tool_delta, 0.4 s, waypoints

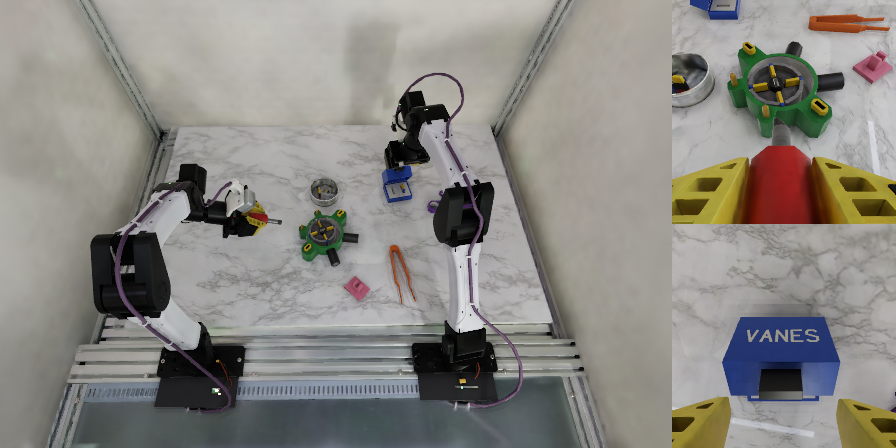R 200 820 685, -5 96 27, 98 -1 20, 55. L -179 794 481, 87 48 13, 15 -1 -99, 30. Camera 943, 1 86 51, 100 -1 0

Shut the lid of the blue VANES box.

R498499522501497499499 L501500500500499500470
